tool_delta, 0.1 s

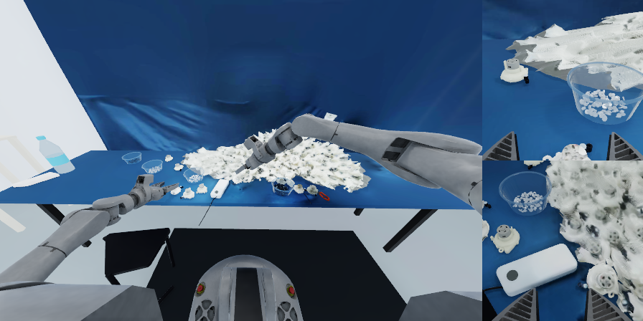R -2 419 607, -51 74 44, 65 0 76, 43. L -418 528 614, 13 42 90, 99 0 -15, 83. Base. Camera 589, 0 51 86, 100 0 0

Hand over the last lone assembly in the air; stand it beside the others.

R500500500500500500502 L499502495500499501501 B500500500
